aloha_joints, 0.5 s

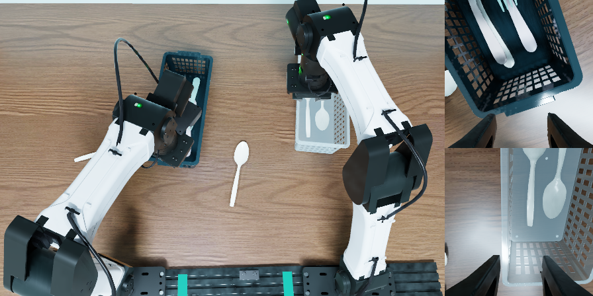R joints 15 123 116 -85 7 19, 397 -167 152, 0 -12 -99, -6 -99 12, 31. L joints -24 89 70 -63 -3 8, 278 139 141, 15 0 -99, -50 -86 -8, 38. Camera 14 26 909, 33 0 -95, 0 -100 0
[-0.423, 1.559, 1.223, -1.103, -0.045, 0.131, 0.42, 0.267, 2.143, 2.024, -1.484, 0.122, 0.325, 0.34]

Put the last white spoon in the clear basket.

[0.042, 1.746, 1.336, -1.158, 0.012, 1.269, 0.42, 0.627, 1.946, 1.610, -1.269, 0.013, 0.724, 0.42]
